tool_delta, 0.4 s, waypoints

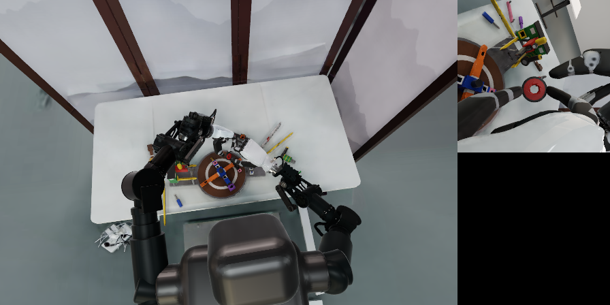R -11 1026 378, -90 44 -1, -40 -82 41, 27, tips -30 130 184, -36 173 192, -34 130 137, -57 133 135, -75 133 133. L -20 1012 390, 25 76 -61, 68 30 66, 41, tips 49 124 183, 55 179 191, 48 129 136, 70 130 131, 89 132 128. Camera 1244, -1 93 36, 100 2 0

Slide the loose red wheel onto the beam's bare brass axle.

R500500500500500500473t500500500i500501500 L500499506500500500505t500500500i500500500r500500500
